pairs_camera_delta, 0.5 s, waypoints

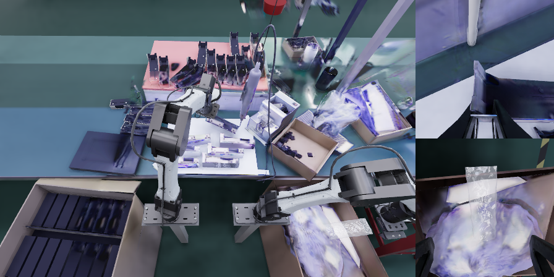R 635 308 804, 11 53 84, 9 84 -54, 98. L 6 -116 973, 17 14 98, 91 36 -21, 17. Camera 843, 1 -54 -84

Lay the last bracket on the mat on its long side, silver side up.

R: position x=+0 y=+0 z=+0 rotation rx=+0.1 ry=+0.0 rz=-0.2 grip=+1 | L: position x=-24 y=+22 z=-24 rotation rx=-21.4 ry=-13.9 rz=-10.6 grip=-14
